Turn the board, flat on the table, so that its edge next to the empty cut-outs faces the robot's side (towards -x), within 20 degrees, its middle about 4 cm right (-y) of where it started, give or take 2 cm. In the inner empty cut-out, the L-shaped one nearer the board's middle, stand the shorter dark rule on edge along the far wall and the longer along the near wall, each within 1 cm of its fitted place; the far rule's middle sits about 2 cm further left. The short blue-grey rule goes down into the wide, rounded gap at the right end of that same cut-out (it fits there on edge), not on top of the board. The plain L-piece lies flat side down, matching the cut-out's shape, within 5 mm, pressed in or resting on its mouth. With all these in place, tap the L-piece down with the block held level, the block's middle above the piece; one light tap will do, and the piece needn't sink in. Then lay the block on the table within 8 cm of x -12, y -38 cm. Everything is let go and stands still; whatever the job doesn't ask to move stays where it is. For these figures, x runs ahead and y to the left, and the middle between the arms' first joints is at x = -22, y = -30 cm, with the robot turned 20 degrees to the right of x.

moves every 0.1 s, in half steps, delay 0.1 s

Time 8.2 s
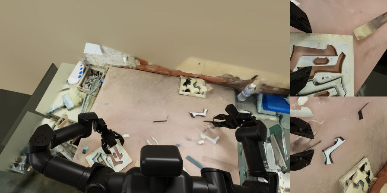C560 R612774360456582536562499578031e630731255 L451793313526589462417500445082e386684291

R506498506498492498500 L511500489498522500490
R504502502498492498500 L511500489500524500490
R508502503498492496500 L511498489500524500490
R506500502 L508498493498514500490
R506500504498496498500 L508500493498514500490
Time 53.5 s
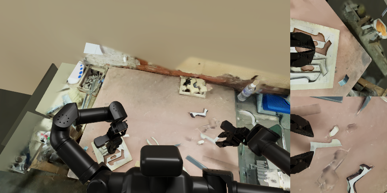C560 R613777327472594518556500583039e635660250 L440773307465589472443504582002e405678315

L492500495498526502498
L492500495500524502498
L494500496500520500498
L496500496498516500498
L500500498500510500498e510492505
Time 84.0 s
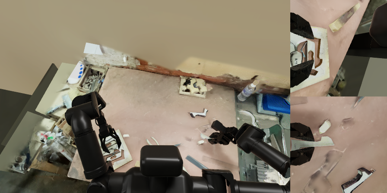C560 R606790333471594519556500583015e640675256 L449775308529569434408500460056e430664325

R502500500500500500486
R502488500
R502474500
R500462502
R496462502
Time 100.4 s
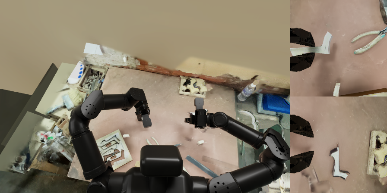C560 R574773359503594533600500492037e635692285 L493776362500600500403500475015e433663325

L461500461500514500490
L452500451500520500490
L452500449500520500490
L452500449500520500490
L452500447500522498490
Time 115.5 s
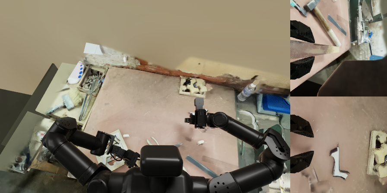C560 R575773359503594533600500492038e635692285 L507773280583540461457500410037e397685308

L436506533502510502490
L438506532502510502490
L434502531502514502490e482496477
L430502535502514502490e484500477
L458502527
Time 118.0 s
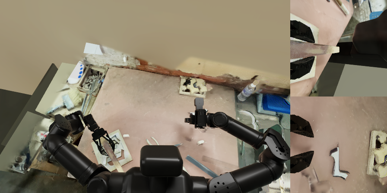C560 R575773359503594533600500492038e635692285 L444772303552540424417500444037e395691307

L488502507
L490502507500504502490
L488502505
L490502507
L492502505500502500490
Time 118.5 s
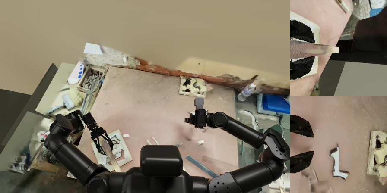C560 R575773359503594533600500492038e635692285 L442772304549540423416500446037e396692308

L496502502
hold
hold
hold
L502512502
L502524502500502502490
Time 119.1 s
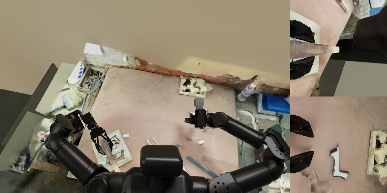C560 R575773359503594533600500492038e635692285 L441772305549541423415501447037e396693308

L502528500
L502526500
L500518498
L500512498
L500508498
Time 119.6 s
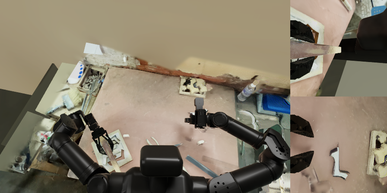C560 R575773359503594533600500492038e635692285 L441777306548541422415501448037e398697310

L500506496
L500490496e489494489
L500476496
L500464500
L500460502
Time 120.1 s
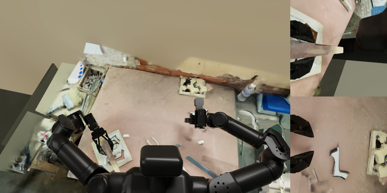C560 R575773359503594533600500492038e635692285 L441776305548541422415499448037e397696309

L500474502
L500490502
hold
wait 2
L516500495
L532502492500496500490
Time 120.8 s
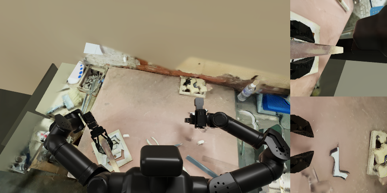C560 R575773359503594533600500492038e635692285 L441771305548541422415500448037e396692307

L553502490500494500490
L567502487500494500490
L565500487500496500490
L565498487500494500490
L571500487502494500490
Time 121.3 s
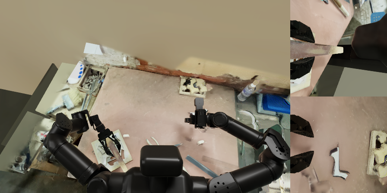C560 R575773359503594533600500492038e635692285 L455772302552541425418499443037e396689308

L573500485502494498490
L547498491
L545498489500498500490
L563502488500494500490
L575500485500494498490e507502508
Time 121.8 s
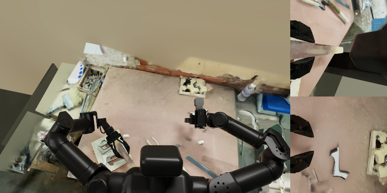C560 R575773359503594533600500492038e635692285 L470773300556542429422499438037e398687310

L547500489e502506502
L549498487500498498490
L561502488502494500490
L573500481500494500490
L547500487
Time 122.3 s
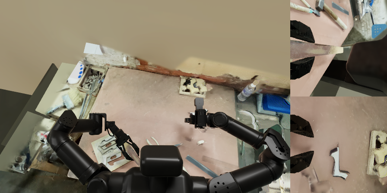C560 R575773359503594533600500492038e635692285 L485774297560542432425500434037e401687312

L547500487500498498490
L563502488500494500490
L575500479500496500490
L547498485e511508511
L547500485500498498490e511514509
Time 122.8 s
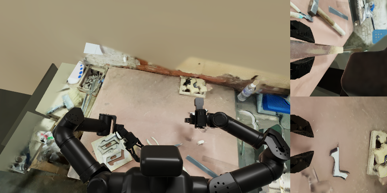C560 R575773359503594533600500492038e635692285 L499774294562543435428499431037e406687317

L563504486500494498490
L571504479500494498490
L561518482
L551532484498496500490
L531544490
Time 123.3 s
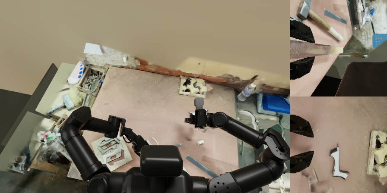C560 R575773359503594533600500492038e635692285 L514778291566543438431500427037e412691322

L512548493
L504540498
L504528500
L504514500
L502506500
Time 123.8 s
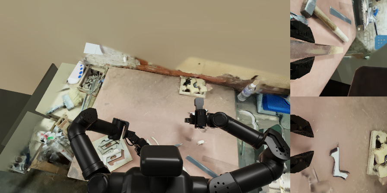C560 R575773359503594533600500492038e635692285 L516787290566543438432499426037e416698324

L502502500502500498514
L502502500502500500513
L502502500500500500512
L502500500500500500506e496506496
hold
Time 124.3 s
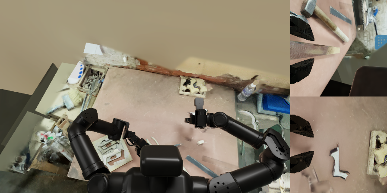C560 R575773359503594533600500492038e635692285 L517787290566543439432500427049e416699324

hold
hold
hold
L498494498
L498486500
L500458502
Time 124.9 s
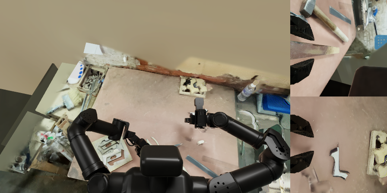C560 R575773359503594533600500492038e635692285 L517787290566542438432500426050e416699324

L500438504
L500436504
L500448504
L500470504
L498490504
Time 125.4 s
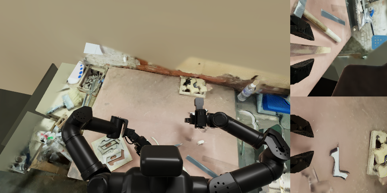C560 R575773359503594533600500492038e635692285 L517774290566542438432500427050e412690322

hold
hold
hold
hold
hold
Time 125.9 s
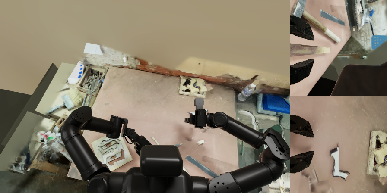C560 R575773359503594533600500492038e635692285 L517774290566542438432500427050e412689322

hold
hold
hold
hold
hold
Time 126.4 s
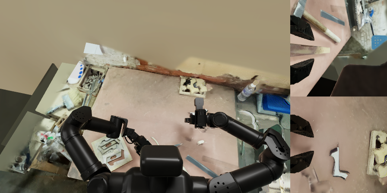C560 R575773359503594533600500492038e635692285 L516774290566543439432500427050e412689322

hold
hold
hold
hold
hold
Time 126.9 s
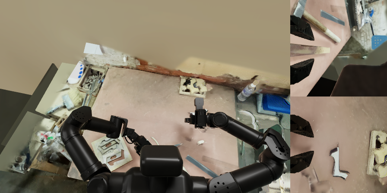C560 R575773359503594533600500492038e635692285 L516774290566543439432500427050e412689322

done
